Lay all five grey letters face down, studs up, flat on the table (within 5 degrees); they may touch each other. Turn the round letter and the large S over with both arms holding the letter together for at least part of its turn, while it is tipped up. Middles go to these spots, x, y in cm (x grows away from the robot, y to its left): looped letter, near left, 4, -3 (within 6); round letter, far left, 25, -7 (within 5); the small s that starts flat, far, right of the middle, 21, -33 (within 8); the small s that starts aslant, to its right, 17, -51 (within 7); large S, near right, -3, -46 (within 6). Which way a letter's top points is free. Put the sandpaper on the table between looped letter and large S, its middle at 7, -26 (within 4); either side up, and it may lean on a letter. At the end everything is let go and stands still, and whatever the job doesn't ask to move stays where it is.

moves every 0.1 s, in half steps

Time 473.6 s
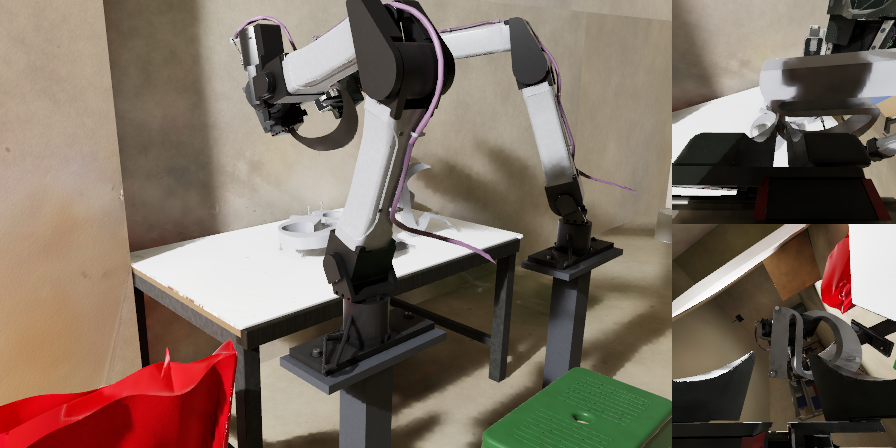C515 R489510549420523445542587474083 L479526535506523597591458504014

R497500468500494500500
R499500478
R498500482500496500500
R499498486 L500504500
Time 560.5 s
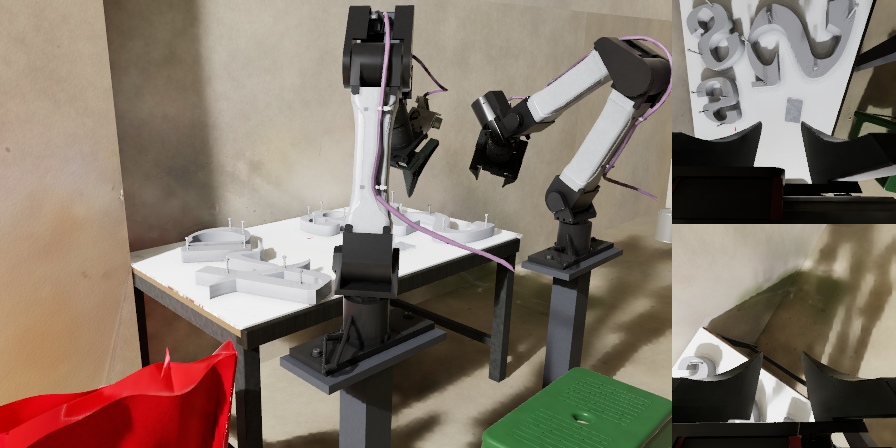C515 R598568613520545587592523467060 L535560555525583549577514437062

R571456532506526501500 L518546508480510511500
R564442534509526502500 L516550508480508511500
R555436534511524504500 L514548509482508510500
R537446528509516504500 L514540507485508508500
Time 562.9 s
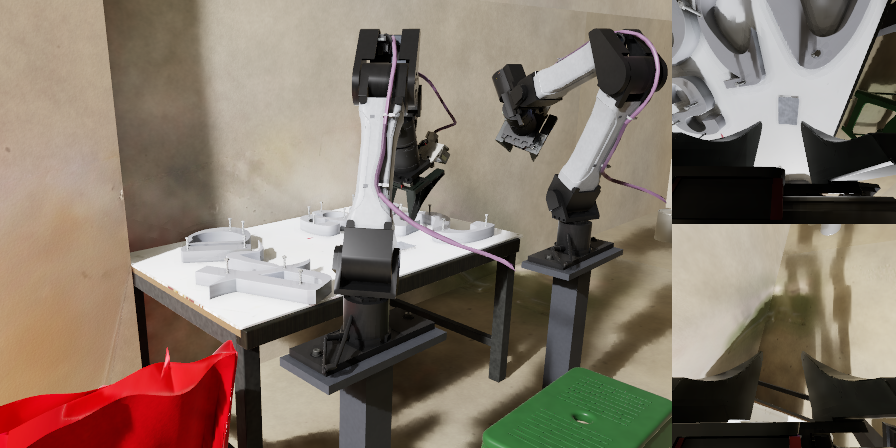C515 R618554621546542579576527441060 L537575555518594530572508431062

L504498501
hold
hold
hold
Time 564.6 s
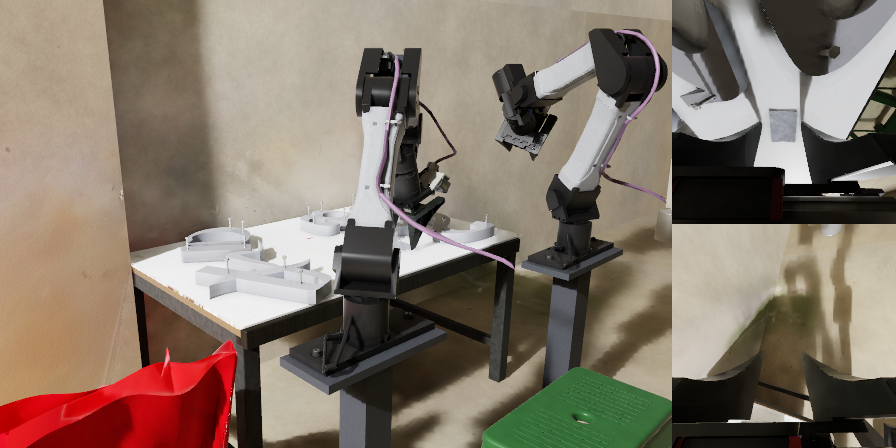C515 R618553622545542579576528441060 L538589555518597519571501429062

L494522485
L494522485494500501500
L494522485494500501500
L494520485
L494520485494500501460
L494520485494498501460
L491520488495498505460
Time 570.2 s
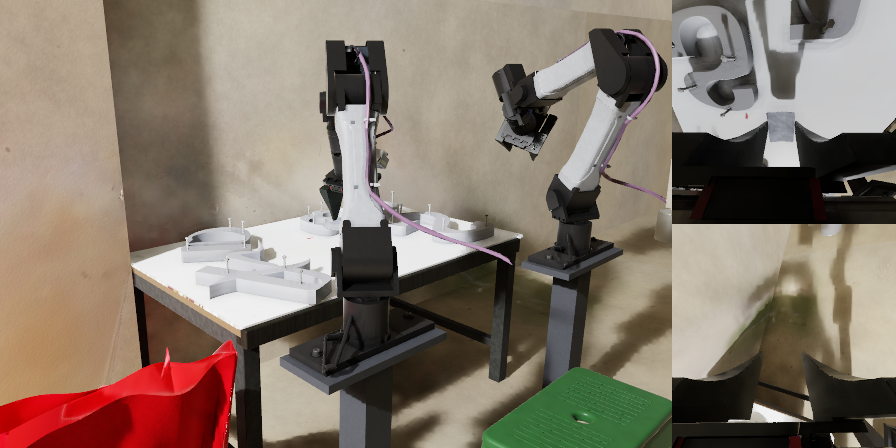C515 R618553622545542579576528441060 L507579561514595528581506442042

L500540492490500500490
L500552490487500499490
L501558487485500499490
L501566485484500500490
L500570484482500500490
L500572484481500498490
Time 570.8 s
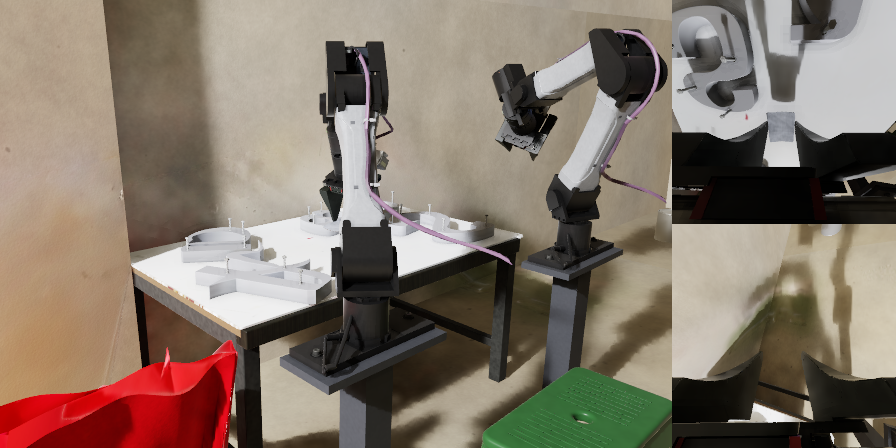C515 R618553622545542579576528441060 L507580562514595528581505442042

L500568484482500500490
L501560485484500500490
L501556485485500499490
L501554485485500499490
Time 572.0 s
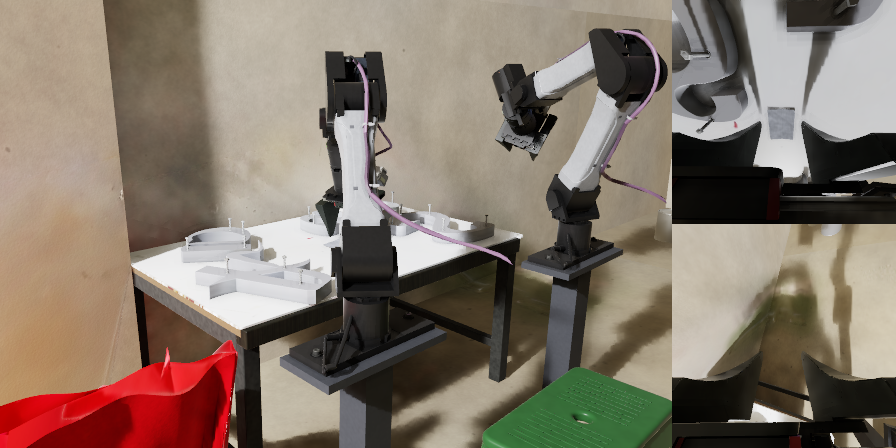C515 R618553622545542579576528441060 L507588560514597522581501441064

L501504496
L499504496
L499504496
L498476500504500501500
L499448506513500501500
L498420511519500502500
L499394513525500502500
L498376517531500503500
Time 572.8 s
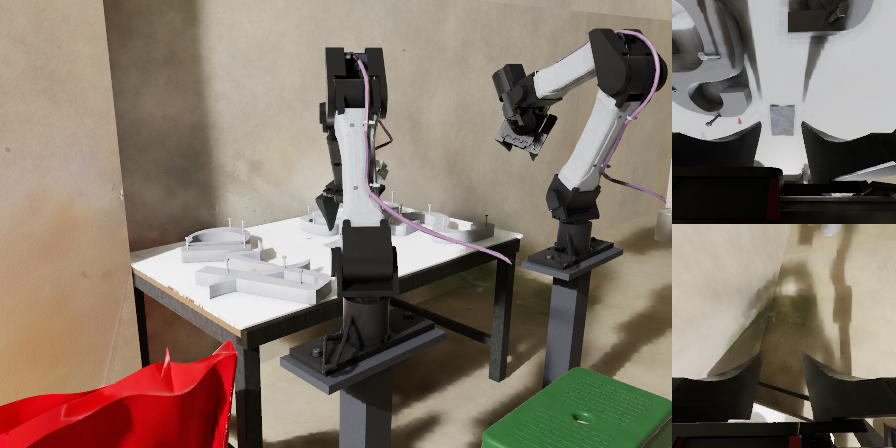C515 R618553622545542579576528441060 L507582561514596526581504442064

L499388513527500502500
R500500500500500500527 L498406509523500503523
R500500500500500500527 L499422504519500502523
R500500500500500500516 L499426502517500502513
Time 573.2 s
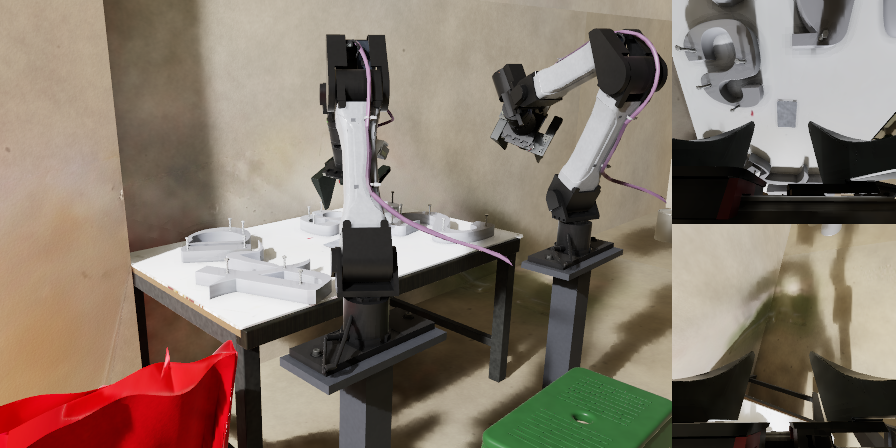C515 R618553622545542579576528441087 L507574562513593533581509442086

L499424502519500502500
L499426502519500502500
L499430502517500502500
L499436502515500503500
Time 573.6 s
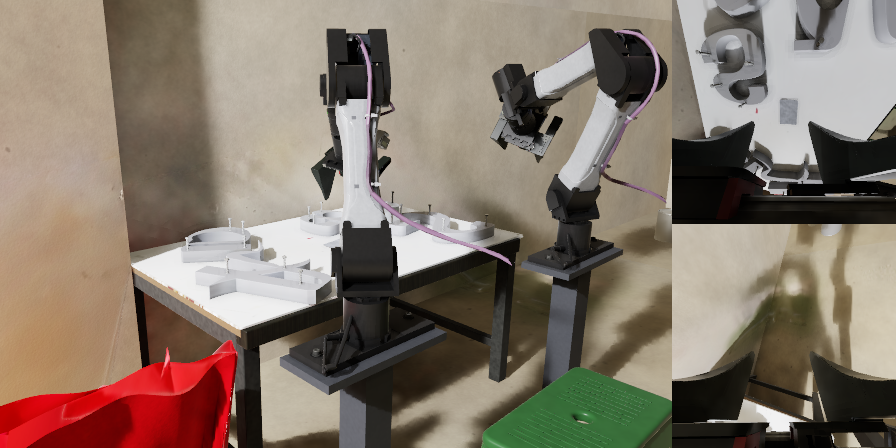C515 R618553622545542579576528441087 L507569562513592537581511442087

L499440502515500501500
L499436502515500503500
L499434502517500502500
L499436502515500503500
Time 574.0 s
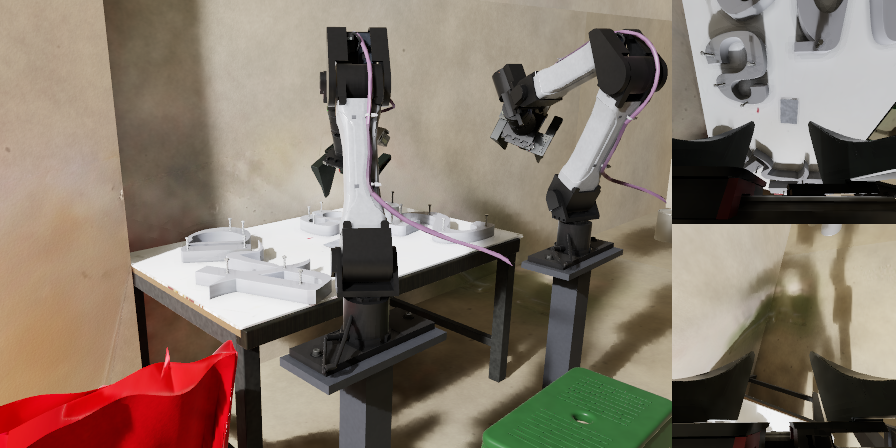C515 R618553622545542579576528441087 L507567562513592538581512443087

L498442500515500501500
L498448500513500501500
L498450500513500501500
L498450500513500501500
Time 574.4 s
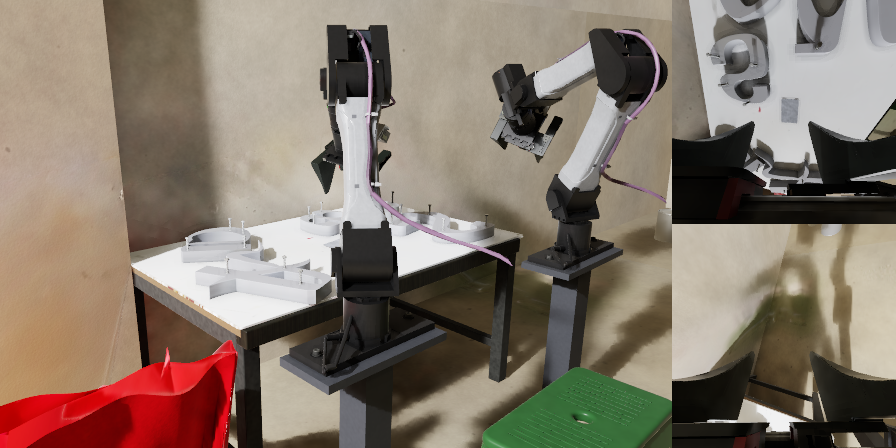C515 R618553622545542579576528441087 L507565562513591540581514443087

L498458500511500502500
L500476500
hold
L498506500
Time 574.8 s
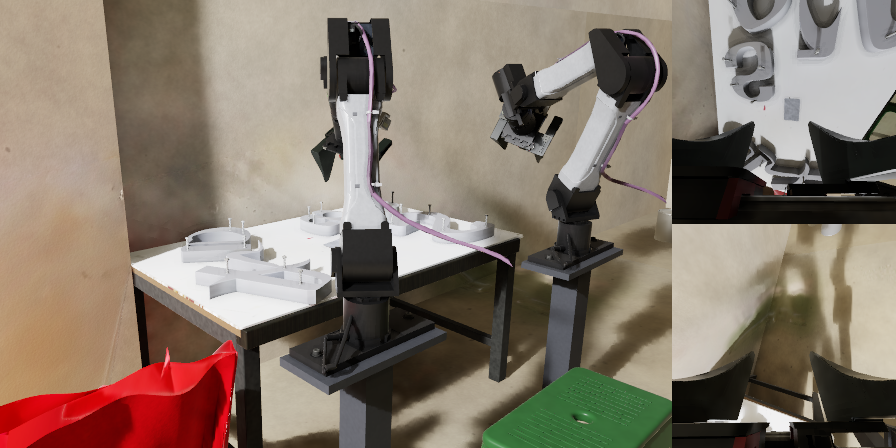C515 R618553622545542579576528441087 L507560562513589544581516444087

L498508500
L498506500
L500506500
L500506500
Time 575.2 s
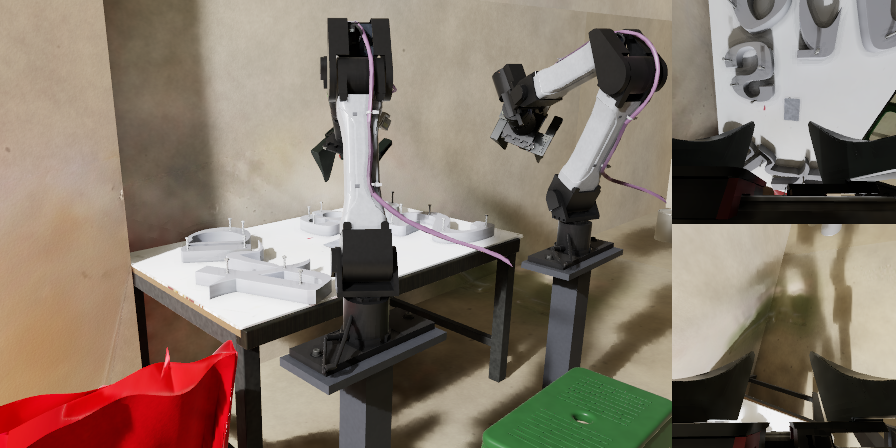C515 R618553622545542579576528441087 L507560562513589544581516444087

L500506500
L498506500
L498506500
L498506500
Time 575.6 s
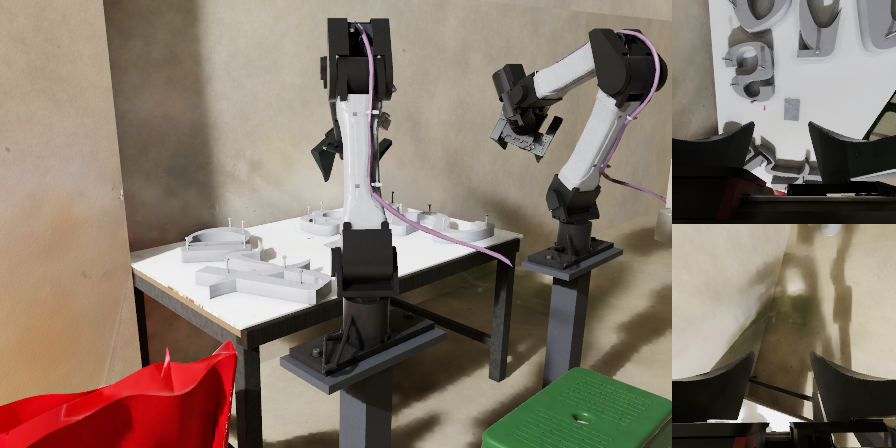C515 R618553622545542579576528441087 L507560562513589544581516444087

L500506500
L500506500
L498506500
L498506500
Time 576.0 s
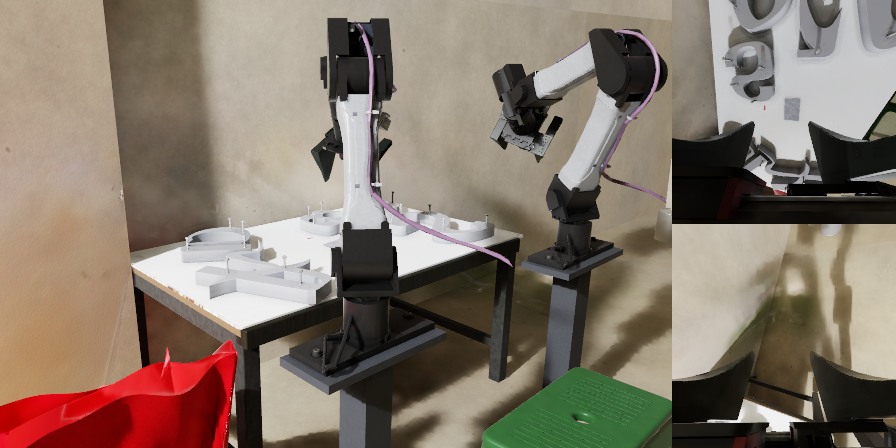C515 R618553622545542579576528441087 L507560562513589544581516444087

L500506500
L500506500
L500506500
L500506500
L500506500
L500504502
done
